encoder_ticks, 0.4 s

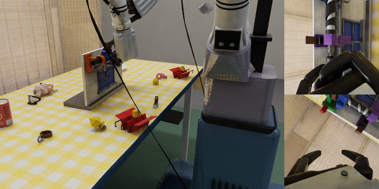R joints 89 -33 15 -121 -81 7 -64, 402 -34 337, 86 -19 -47, -10 85 -52, 43, tips -7 68 134, -6 131 141, -14 89 85, -32 88 81, -51 93 79. L joints -96 -62 -5 -78 -157 47 6, 423 64 194, 85 -24 -46, -48 -2 -88, 22, tips 13 73 133, 16 119 139, 20 86 84, 37 87 77, 55 94 72. Camera -49 878 391, 36 -86 -35, -92 -39 0
3060,1671,2223,674,1122,2126,1322,43,-7,68,134,-6,131,141,-14,89,85,-32,88,81,-51,93,79,953,1338,1988,1163,267,2583,2119,22,13,73,133,16,119,139,20,86,84,37,87,77,55,94,72

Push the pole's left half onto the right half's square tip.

3109,1607,2197,692,1010,2037,1273,41,-7,67,134,-6,132,142,-14,89,85,-32,88,81,-51,93,79,953,1338,1988,1163,267,2583,2119,0,13,73,133,16,119,139,20,86,84,37,87,77,56,94,73
